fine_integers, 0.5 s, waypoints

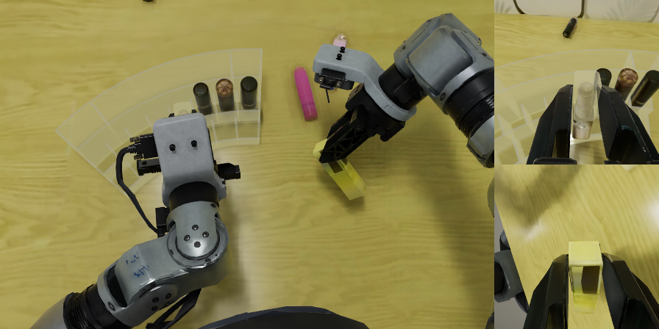R 281 -117 85, -28 64 -72, 63 -45 -64, 22. L 338 43 120, 92 -2 -39, -3 -100 -1, 18. Camera 119 14 708, 25 -5 -97, -19 -98 0
28140,-11650,8533,-21782,-9427,18,2153,33834,4325,11996,26134,-560,17315,1834

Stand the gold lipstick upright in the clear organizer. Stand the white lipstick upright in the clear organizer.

28656,-8938,9644,-21257,-8883,-1080,0,33859,5087,12093,25636,1789,19811,0
